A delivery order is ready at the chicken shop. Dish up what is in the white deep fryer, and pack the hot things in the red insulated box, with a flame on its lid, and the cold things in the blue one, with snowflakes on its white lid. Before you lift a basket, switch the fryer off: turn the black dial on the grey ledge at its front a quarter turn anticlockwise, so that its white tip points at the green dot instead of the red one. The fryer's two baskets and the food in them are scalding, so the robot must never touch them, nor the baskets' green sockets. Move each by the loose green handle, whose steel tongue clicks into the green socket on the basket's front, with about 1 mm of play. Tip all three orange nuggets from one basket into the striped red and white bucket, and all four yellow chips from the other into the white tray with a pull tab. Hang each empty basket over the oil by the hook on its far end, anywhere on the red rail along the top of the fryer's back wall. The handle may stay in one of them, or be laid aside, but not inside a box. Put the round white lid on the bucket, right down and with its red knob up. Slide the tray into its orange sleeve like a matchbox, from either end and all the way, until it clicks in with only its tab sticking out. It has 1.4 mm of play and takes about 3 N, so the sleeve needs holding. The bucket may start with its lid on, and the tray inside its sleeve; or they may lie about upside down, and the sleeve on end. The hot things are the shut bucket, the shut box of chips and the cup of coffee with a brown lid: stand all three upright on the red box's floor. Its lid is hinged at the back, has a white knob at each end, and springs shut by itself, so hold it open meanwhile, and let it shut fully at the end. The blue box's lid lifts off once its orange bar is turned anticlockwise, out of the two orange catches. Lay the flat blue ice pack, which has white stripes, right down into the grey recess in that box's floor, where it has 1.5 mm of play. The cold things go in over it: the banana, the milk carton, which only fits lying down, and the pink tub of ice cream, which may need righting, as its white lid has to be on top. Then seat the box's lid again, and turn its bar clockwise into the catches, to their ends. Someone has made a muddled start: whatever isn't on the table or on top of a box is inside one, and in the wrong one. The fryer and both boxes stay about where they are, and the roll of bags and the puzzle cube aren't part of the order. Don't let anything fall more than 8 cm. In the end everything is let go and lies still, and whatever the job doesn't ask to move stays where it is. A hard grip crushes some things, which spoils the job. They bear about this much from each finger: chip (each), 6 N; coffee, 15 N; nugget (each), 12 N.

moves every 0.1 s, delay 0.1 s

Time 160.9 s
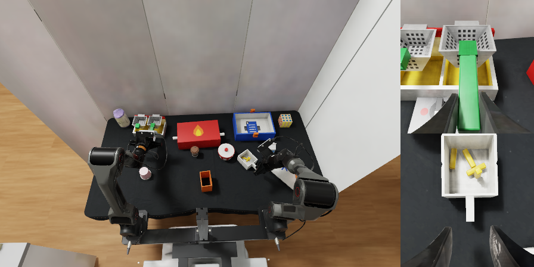C556 R566742364478593530581500559032 L427737408509547588600498490018

L503503500
L503504500
L502505499502502501490
L502506499504502501490
L502507498506502501490
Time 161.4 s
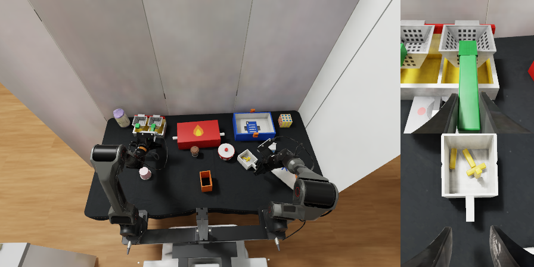C556 R566742364478593530581500559032 L428739408510546588599498490018

L502507498506502501490
L502505498504501501490
L502502499
hold
hold
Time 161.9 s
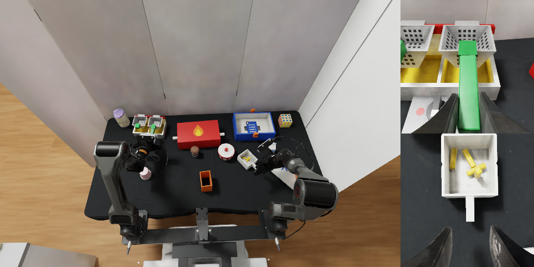C556 R566742364478593530581500559032 L427741408510541590599498490018

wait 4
L501501499500501501527
L501501499500501501527
L502501499500501501520
L501503497
L501504497
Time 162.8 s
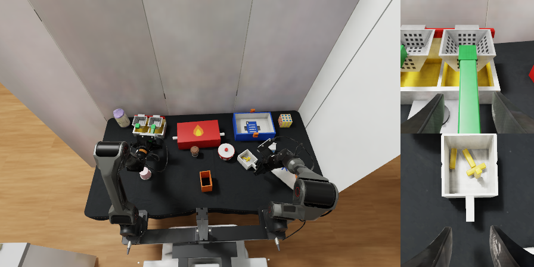C556 R566742364478593530581500559032 L428740409510540591599499490043

L501504497
L501504497
L499498485
L497493472
L497486463499501500500
L498481462501502500500
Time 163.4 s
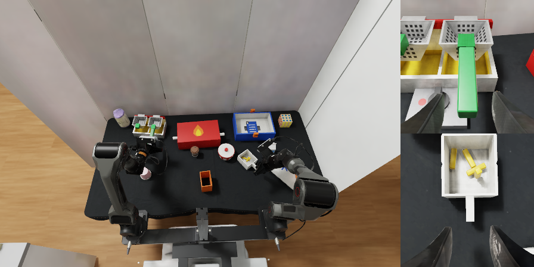C556 R566742364478593530581500559032 L427740403510543590599499489043

L508484463501508501500
L518489464500514502500
L520493471500514502500
L526496472499517503540
L529498472499519503540
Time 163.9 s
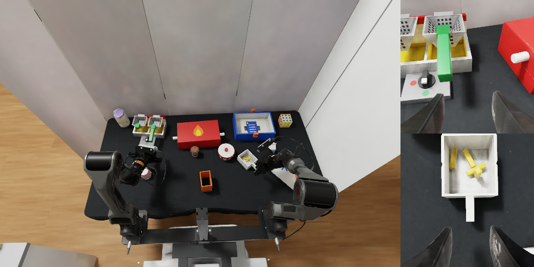C556 R566742364478593530581500559032 L433736387523544587597500475058

L524499478499515502540
L526502476498516502521
L529503474498519502508
L522502479499515502500
L526503477498517502500
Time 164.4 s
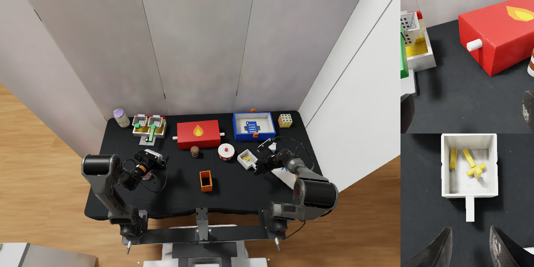C556 R566742364478593530581500559032 L443736380540546580589501455098

L529503475498519502500
L522503480499515502500
L524505476498517502500
L528506473498519502500
L533507469497523502500
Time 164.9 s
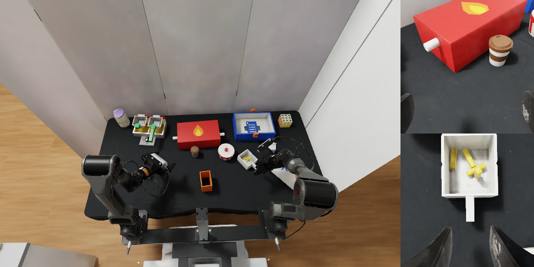C556 R566742364478593530581500559032 L455737371557547567575503434098

L535508467497525502500
L534509467497525502500
L533509469497524502500
L533509471497524501500
L532510471497524501500
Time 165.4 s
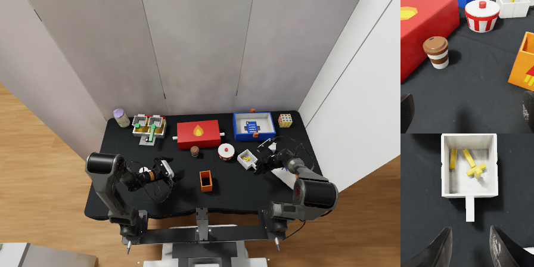C556 R566742364478593530581500559032 L469739359576549543548502413098

L531510473498523501500
L527509476498520501500
L523507481498516501500
L514505488498510501500
L511506491499507501500
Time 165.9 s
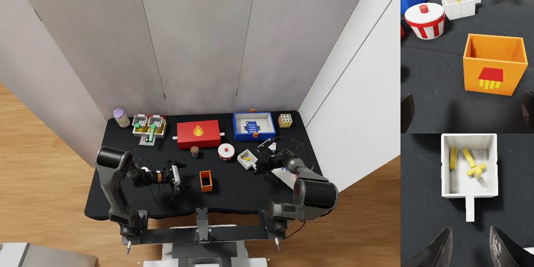C556 R566742364478593530581500559032 L481741351585548521524500403098

L510507493499506501500
L511507493499506501500
L510506495500506501500
L509505496500505500500
L508504496500504500500
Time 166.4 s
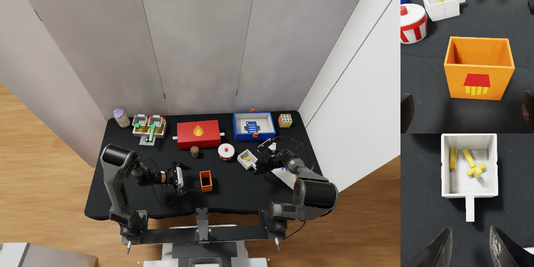C556 R566742364478593530581500559032 L484743349586549515518499402098

L508503496500504500500
L509502496500504500500
L506502498501503500500
L503501499
hold
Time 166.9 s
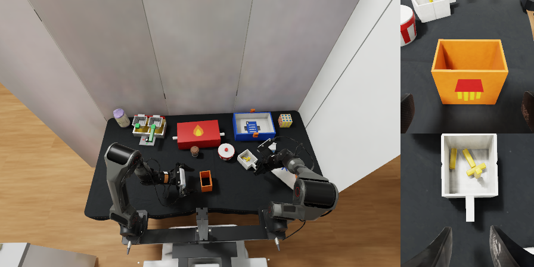C556 R566742364478593530581500559032 L487744347586549510513499401098

hold
hold
L513506501
L524512502
L532517503
L533517506
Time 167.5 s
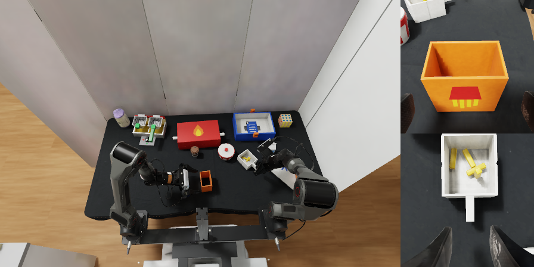C556 R566742364478593530581500559032 L492747347586550509511499401098

L528514506
L523511506
L513506504
L506502503
L502500502
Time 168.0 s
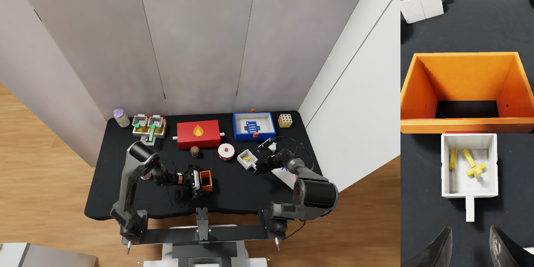C556 R566742364478593530581500559032 L502753348586550509511500401098

L501499502
L501499502
L501499502
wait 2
L500500500500500499460
L500500500500500499460
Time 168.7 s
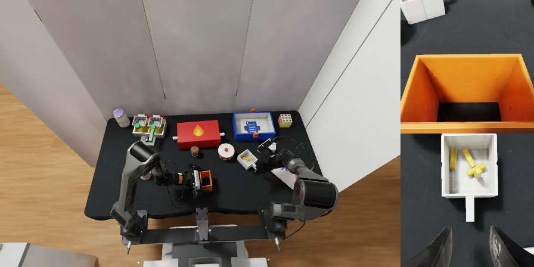C556 R566742364478593530581500559032 L502753349586550510512500401091

L500500500500500499460
L499499500500500500460
L499500501500500500460
L499500500500500500460
hold
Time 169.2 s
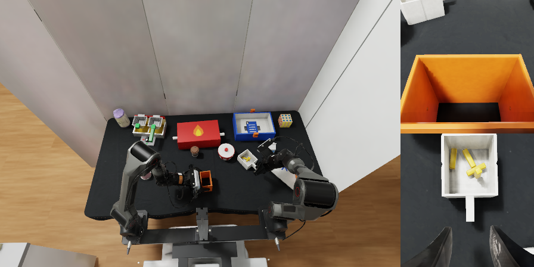C556 R566742364478593530581500559032 L502753348587549510512499401076

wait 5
L500487499
L500474500499499500490
L499471502494493501490
L498476502488488503490
L498485502484485504490
L498489504483482503490
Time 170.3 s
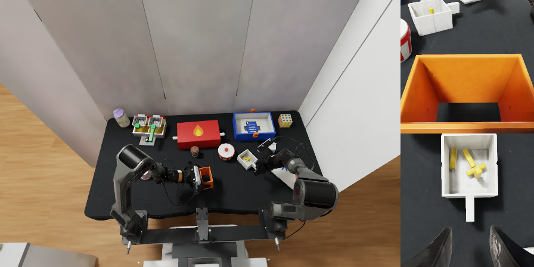C556 R566742364478593530581500559032 L502744350586550513519493402076

R498512504 L497492505483481503490
R496521508 L497494505485482502490
R496521508 L497496504488486502490
R496519508 L497497504490487501490
R496517507 L498498504491489501490
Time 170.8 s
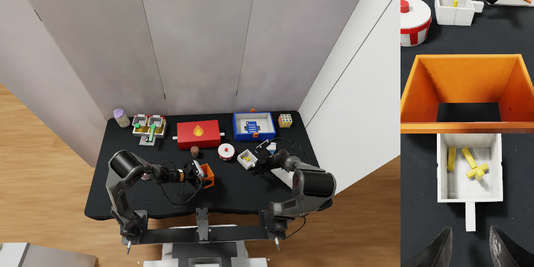C556 R564748366478593529581501559032 L502741351580555522540476412076

R496516506 L498498503492490501490
R497513505 L498498503493491501490
R498509503 L499497502495493501490
R498508502 L499496503494491500490
R498508502 L500496504493490500490
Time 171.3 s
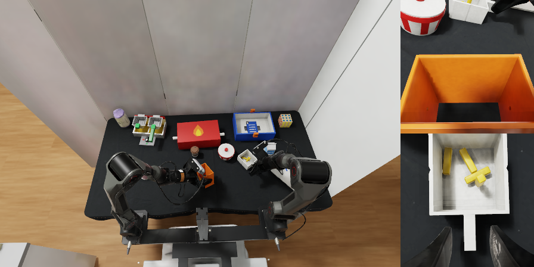C556 R563754368478593530581500559032 L501741352577559525551468420076

R497508502 L499496504491488500490
R498506501 L500496504493490500490
R498504500 L500495505491487500490
R499502500 L500494507488484499490
L501494506491487499490
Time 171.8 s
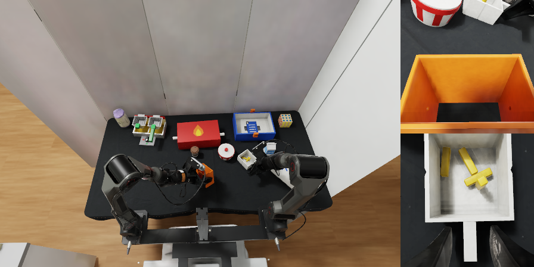C556 R562756369478593530581500559032 L500742353572563530564459435076

L501494504495492499490
L502495503499497499490
L502494502
L502494502
L502494502
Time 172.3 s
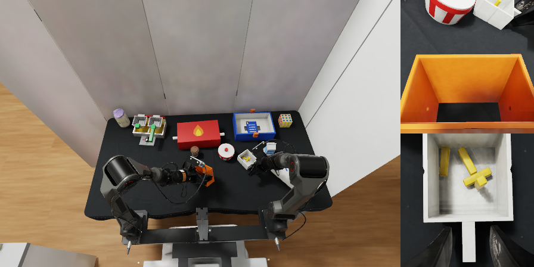C556 R563757369479593531581499559032 L500741354570564532567456441076

L502495502
L502497501
hold
hold
L499500502495494500490
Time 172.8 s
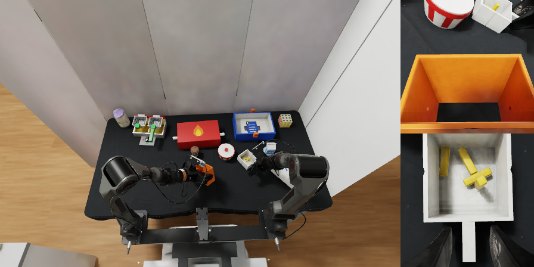C556 R563757369479593531581499559032 L500740354570563533567456441076

L498500503490487500490
L497500504486483500490
L496501504484481499490
L496502504484481499490
L496502503484481499490
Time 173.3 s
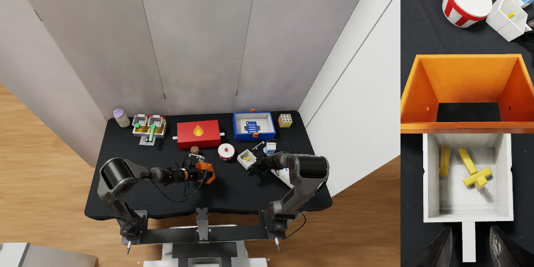C556 R563757369479593531581499559032 L499740355564568536576448462076

R500500499500500500468 L496502503484481499490
R500500500500500500468 L496502503485481499490
R500500500500500500483 L496502502485481499490
R500500500500500500491 L496502502484481498490
R500500500500500500491 L496502502484482498490
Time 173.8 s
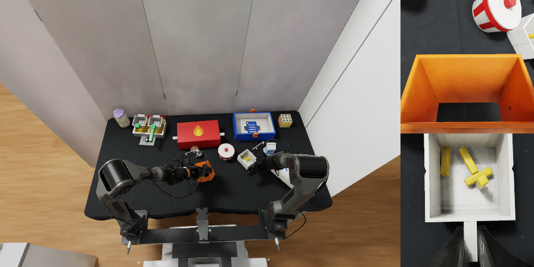C556 R563757369479593530581499559010 L498740357555574537581441497076

R500500500500500500491 L496503502484482498490
L496503502484482498490
L495503502484482498490
R500492500 L495504502483482498490
R500483499 L495505502483482499490
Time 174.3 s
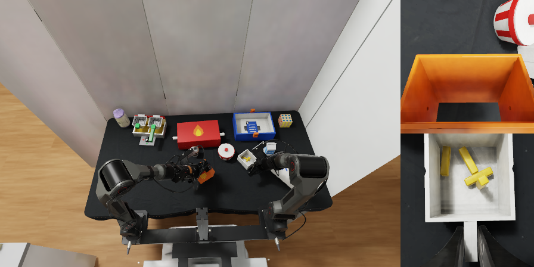C556 R563757369479593530581499559010 L498740357550580534575441530076

R492481491499492500491 L494505501482482499490
R484481484498484499491 L494507501482482499490
R477486480497478499491 L493509501482483499490
R475490479497477500491 L494510501482483499490
R474493483498477500491 L494511500481483499490
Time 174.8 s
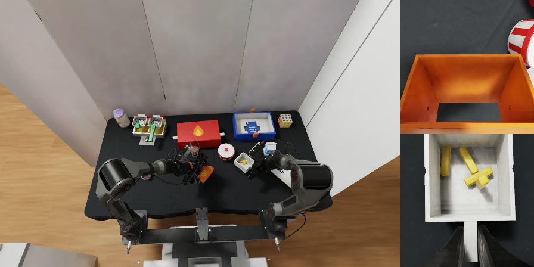C556 R558752362475594523570502571010 L497740357546585527560448561076

R474494486500478501491 L494512499481483499490
R474494490501478501491 L494512498480483499490
R473494493502478501491 L494513498480483498490
R472495495502479502491 L494513498480484498490
R471497497502480502491 L495514498480484498490
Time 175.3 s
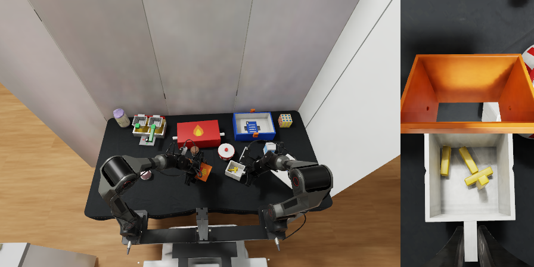C556 R547751356469594512545504589010 L496742358545588517540464584076

R469499499503479502491 L495515498480485498490
R466500500503479502491 L495516497479485498490
R466503501504480502491 L496519496479485497490
R469504502504483502491 L496519496480487497490
R478503504504489502491 L497516496485491498490
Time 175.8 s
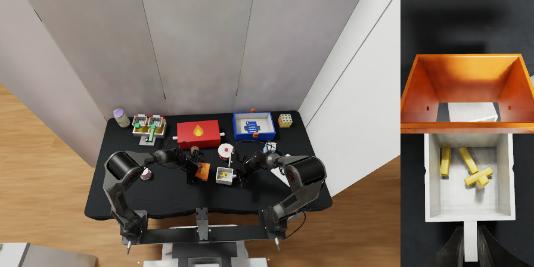C556 R535752352464593503516503599010 L495746358548588505517485597076

R484504507503494501491 L497518496489495499490
R487505508503498501491 L497519497492497500490
R488506508 L497520496493498500490
R490504507 L497518496494498500490
R493501507 L497516496495499500490
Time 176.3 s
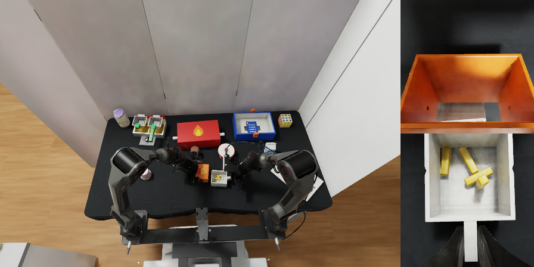C556 R529756352464593502508501600010 L495752358550586499507496600076

R496499507 L497516495496500501490
R497497507 L496516495497501501490
R497497506 L495517495
R497497506 L495516496
R497497506 L494514496
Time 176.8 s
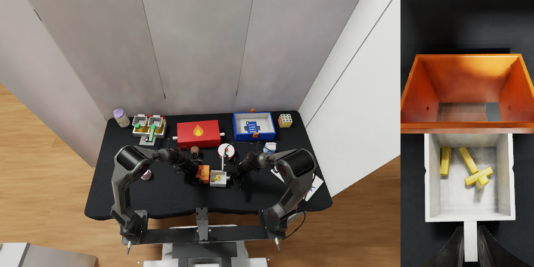C556 R528756353463593502508501600010 L496754358552586498508498600076

R498498505 L493511496498500503490
R499499503 L493510496498500503490
L493510496498500503490
L493510497
L493508497
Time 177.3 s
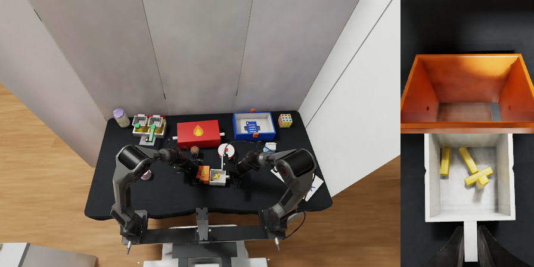C556 R527756354463593503508500600010 L495756358551586498507498600076

L495505498
L497502499
hold
hold
hold
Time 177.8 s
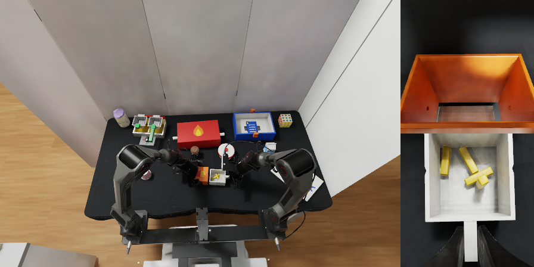C556 R527756354463593503508500600010 L494757357550587497508500600076

R500500502501499501491
R500501504501499503491
R500501504
R501501502
hold
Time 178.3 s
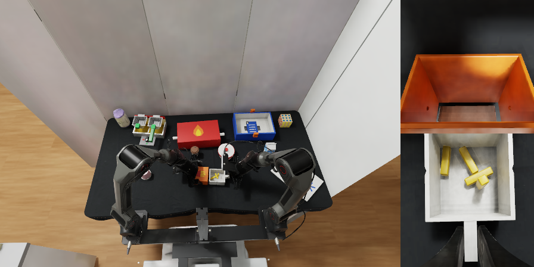C556 R527756355461592504507499600010 L494757357550587497508500600076

R501500500
R500500499
R500500499
R498500500
R497500500
R496500500
R496500500
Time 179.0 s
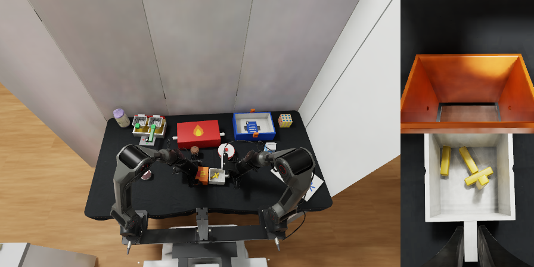C556 R526756356461592504507499600010 L494757357550587497507500600076

R496500499
R496500499
R495500499
R494500500
R493499501
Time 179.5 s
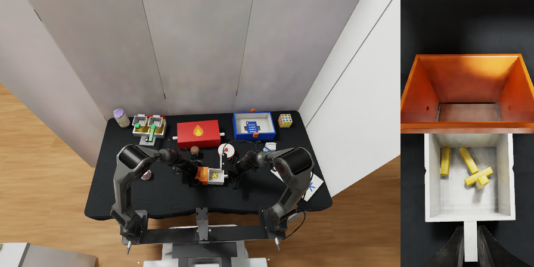C556 R525756355461592504507499600010 L494757357550587497507500600076

R492499501
R494500500
R494500500
R493500500
R492500500
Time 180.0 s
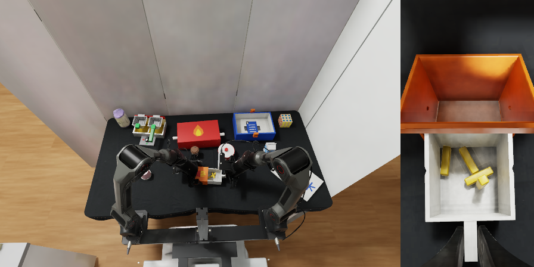C556 R522756356460592504508499600010 L494757357550587497507500600076

R492500501
R492500501
R493500501
R493500501
R492500501
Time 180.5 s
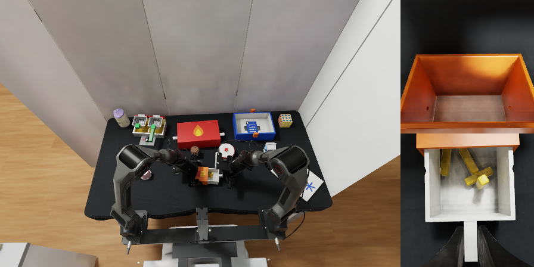C556 R519756356460592504508500600010 L494757357550587497507500600076

R492500501
R492500501
R492500501
R493500500
R492500500
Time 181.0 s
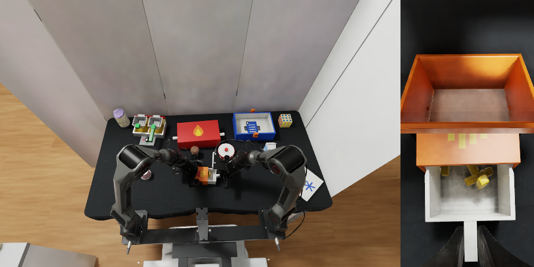C556 R515756356460592504508500600010 L494757357550587497507500600076

R492500501
R492500501
R490500501
R489500501
R490500500
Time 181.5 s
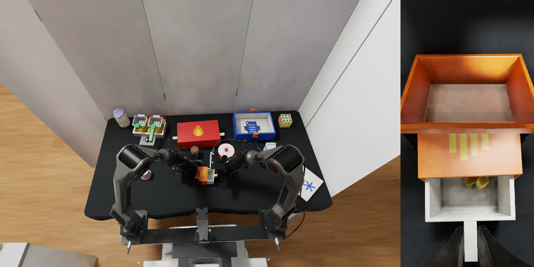C556 R513756356460592503508500600010 L494757357550587497506500600076

R491500500
R490500500
R490500500
R490500500
R489500499
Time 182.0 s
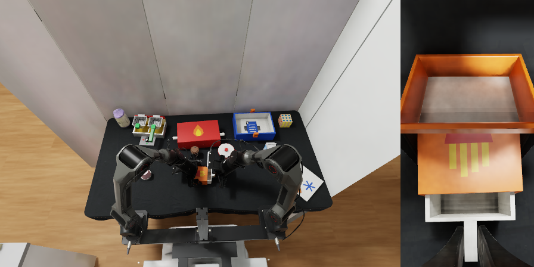C556 R510756357461592503508500600010 L494757357550587497506500600076

R491500499
R490500499
R490500499
R491500499
R493500499
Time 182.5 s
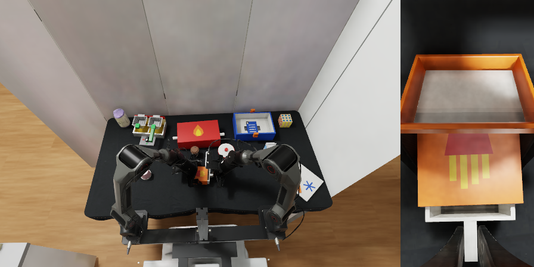C556 R508756357461592503508500600010 L493757357550587497506500600076

R494500499
R495500499
R495500499
R495500499
R496500499
R496500498
R494500499
R493500499
R492500499
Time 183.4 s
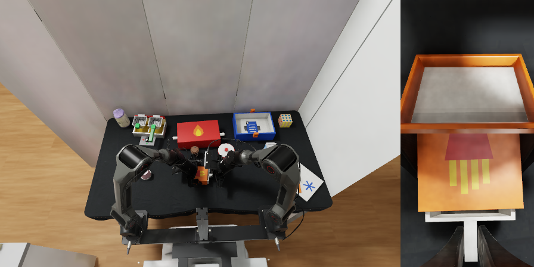C556 R507756357461592503508500600010 L493757357550587497506500600076

R492500499
R493500499
R493500499
R495500499
R496500499
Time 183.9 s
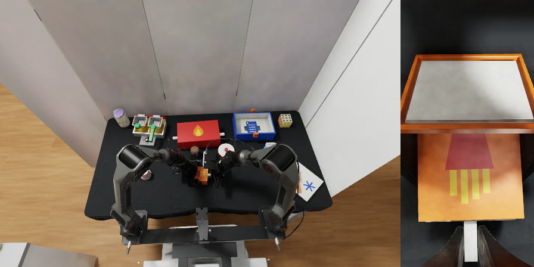C556 R505756357461592503508500600010 L493757357550587497507500600076

R497500499
R497500499
R497500498
R498500498
R498500499
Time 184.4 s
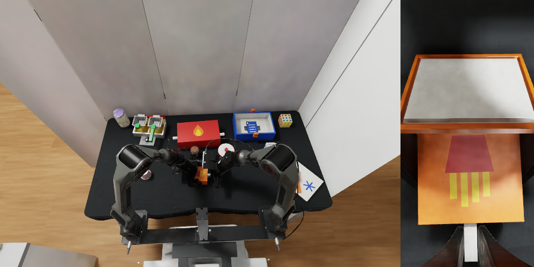C556 R505756357461592503508500600010 L493757357550587497507500600076

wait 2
R502500498
R504499498
R506499498
R509499498
R508499498
R508499498
R507499498
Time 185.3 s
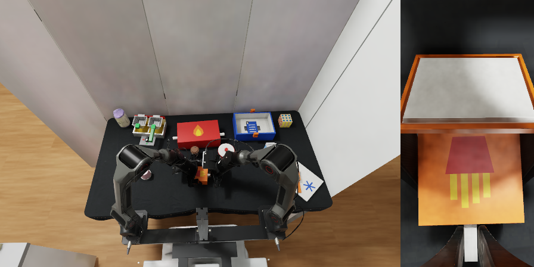C556 R505756357460592504508500600010 L494757357550587497507500600076

R507499498
R507499498
R507499498
R506499499
R503499499
R502499500
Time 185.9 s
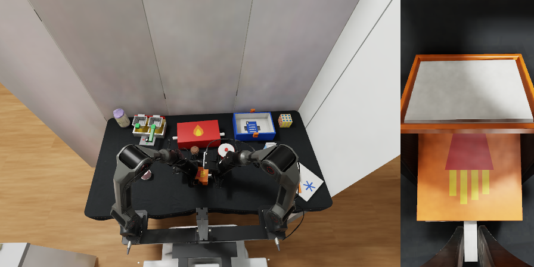C556 R506756356461592504507499600010 L494757357550587496509499600076

hold
hold
hold
hold
hold
R500500500500500500521 L499501500500499500514
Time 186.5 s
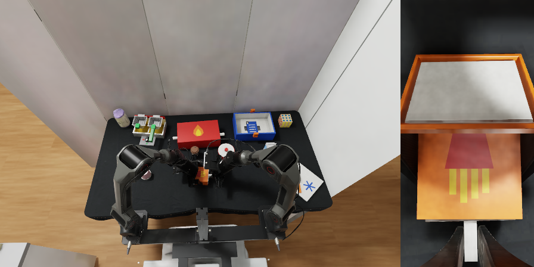C556 R506756356461592504507499600010 L494757357550587496509499600076

R500500500500500500521 L499501500500499500514
R500500500500500500516 L499501500500499500512
R499502499
R499502499
R499502499
